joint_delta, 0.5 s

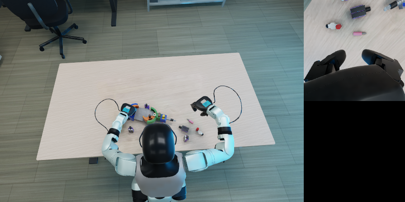R joints -28 -64 -2 12 -31 -36 27, 299 -246 174, 0 1 -100, 70 72 0, 29, tips -11 63 126, -11 100 124, -47 42 56. L joints -45 43 -34 27 48 -8 -6, 354 166 48, 0 -1 -100, 78 -62 1, 28, tips 11 61 126, 12 98 130, 46 40 54. Camera -112 27 1105, 47 -1 -88, -5 -100 -2

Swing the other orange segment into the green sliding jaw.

R500500500500500500500505t500500500i500500500m500500500 L502501500500500500499472t499506499i499495498
